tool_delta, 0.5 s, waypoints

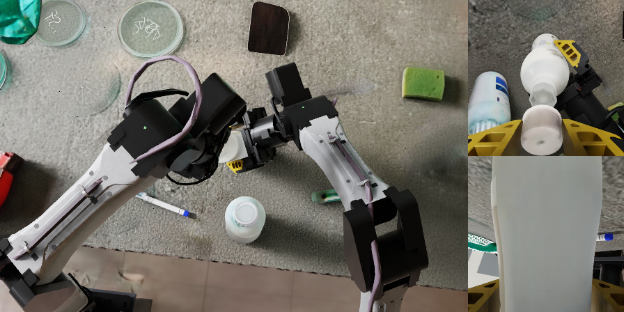R -11 949 285, -74 66 -7, 29 22 -93, 56. L -39 795 238, 19 95 24, 40 -30 87, 28. Camera 1049, 0 96 27, 100 0 0

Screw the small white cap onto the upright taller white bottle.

R499502502499500501487 L508501496498501497486
